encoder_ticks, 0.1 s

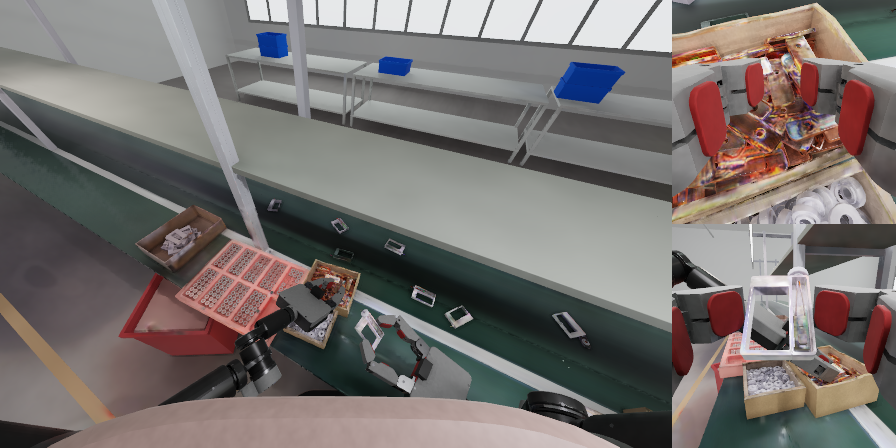R joints -90 98 -161 -28 -159 -119 5, 293 -95 236, 61 78 16, 79 -61 -3, 33. L joints -83 -116 120 -53 52 11 -25, 510 -8 60, 63 -51 -59, -65 -76 -3, 37. Torso joints 204. Base. Camera 80 2 879, 69 -1 -73, 0 -100 1
1029,3162,222,1726,234,689,2108,33,1098,724,3417,1446,2640,2173,1761,37,204,0,0,2048

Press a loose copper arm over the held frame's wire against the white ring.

1029,3162,222,1726,234,689,2108,24,1090,722,3410,1466,2690,2160,1705,37,204,0,0,2048
